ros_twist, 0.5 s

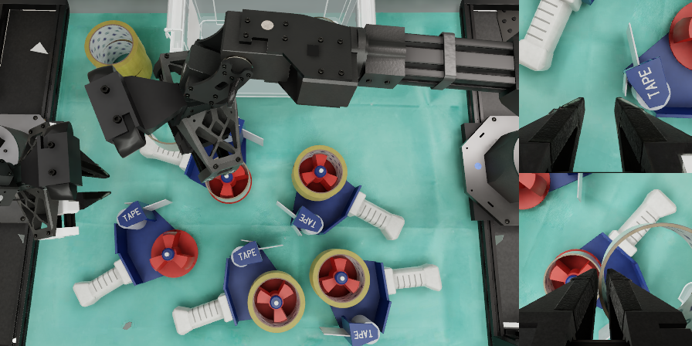R -2 112 213, -18 43 -88, 91 42 2, 2. L -48 247 138, 9 -49 -87, -99 -15 -2, 21. Camera -133 3 687, 19 1 -98, 1 -100 -1

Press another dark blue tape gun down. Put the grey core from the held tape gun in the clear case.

right_twist: {linear: {x: 0.172, y: -0.056, z: 0.012}, angular: {x: -0.01, y: 0.01, z: 0.38}}
right_gripper: {position: 0.000}
left_twist: {linear: {x: 0.154, y: 0.000, z: 0.019}, angular: {x: 0.11, y: 0.01, z: 0.27}}
left_gripper: {position: 0.025}
